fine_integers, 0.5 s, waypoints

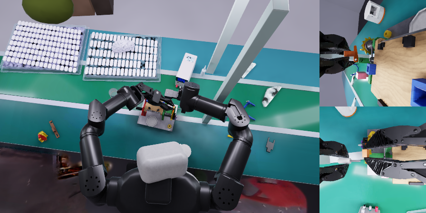R 485 -133 133, 0 0 -100, 98 -19 0, 15. L 482 -60 171, -22 -82 -53, 98 -18 -11, 16. Camera 49 -5 1389, 34 2 -94, 5 -100 0
48476,-13259,13329,24188,20007,61,1526,48195,-6019,17111,17699,15608,-10824,1555

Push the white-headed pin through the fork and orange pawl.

48499,-13247,13348,24185,20011,69,0,48201,-6305,16880,17712,15529,-10815,0
